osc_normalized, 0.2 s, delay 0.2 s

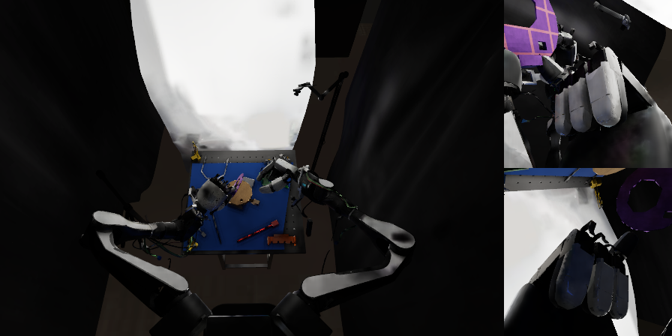R 418 -62 204, -13 99 10, -94 -15 30, 41, tips 46 107 67, 49 41 73, 27 75 4, 40 74 -11, 54 71 -26. L 395 48 182, 15 -83 -54, 36 -46 81, 20, tips 31 -98 70, 28 -53 73, 13 -73 13, 26 -76 -3, 41 -77 -15. Camera -139 -24 1206, 53 0 -85, 0 -100 0

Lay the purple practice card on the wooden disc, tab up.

[-0.030, -0.051, -0.053, -0.075, -0.131, 0.171, 0.04, 0.000, 0.000, 0.000, 0.000, 0.000, 0.000, 0.000, 0.000, 0.000, 0.000, 0.000, 0.000, 0.000, 0.000, 0.000, 0.000, 0.003, -0.046, 0.162, -0.096, -0.076, 1.00, 0.000, 0.000, 0.000, 0.000, 0.000, 0.000, 0.000, 0.000, 0.000, 0.000, 0.000, 0.000, 0.000, 0.000, 0.000]
